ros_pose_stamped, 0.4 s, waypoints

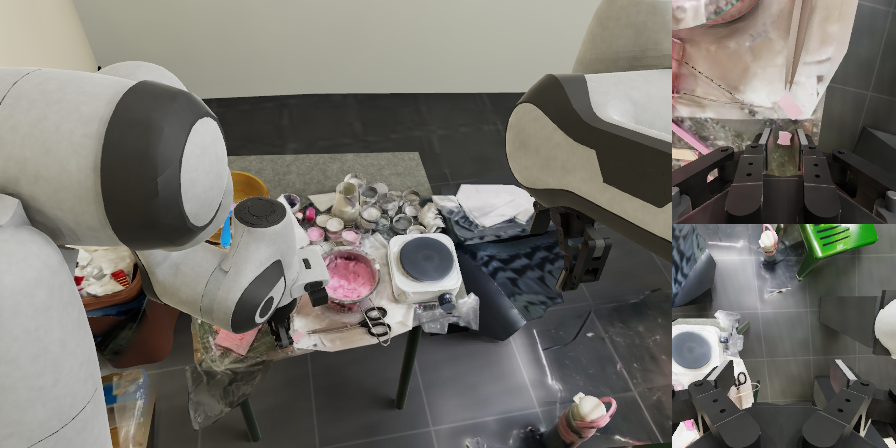R 323 -246 344, -4 -2 -100, -100 -3 4, 85. L 421 116 20, 0 1 -100, -97 -26 0, 22. Camera -61 41 870, 65 -4 -76, -7 -100 -1
right_pose: {position: {x: 0.3230, y: -0.2459, z: 0.3437}, orientation: {x: 0.718, y: -0.695, z: -0.009, w: 0.023}}
right_gripper: {position: 0.0850}
left_pose: {position: {x: 0.4207, y: 0.1165, z: 0.0197}, orientation: {x: -0.793, y: 0.609, z: 0.002, w: 0.004}}
left_gripper: {position: 0.0215}

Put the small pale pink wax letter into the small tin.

left_pose: {position: {x: 0.4170, y: 0.1178, z: 0.0182}, orientation: {x: -0.793, y: 0.610, z: 0.001, w: 0.000}}
left_gripper: {position: 0.0000}
